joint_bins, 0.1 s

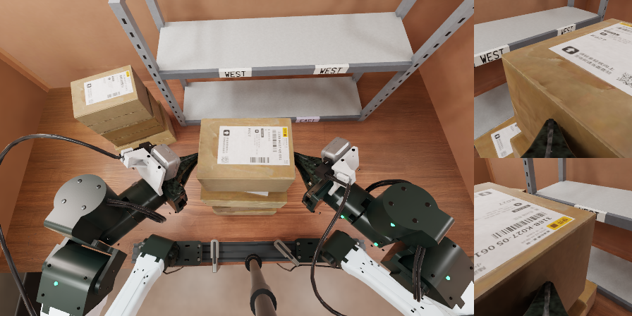R joints 43 36 56 -33 1 3, 188 -89 384, 74 64 -21, 64 -76 -7, 0. L joints -17 36 57 -38 27 4, 189 100 392, 68 -69 -25, -70 -71 3, 0. Camera 50 10 786, 33 3 -94, -2 -100 -4

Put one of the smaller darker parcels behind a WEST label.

128 128 128 128 128 128 0 128 128 128 128 128 128 0
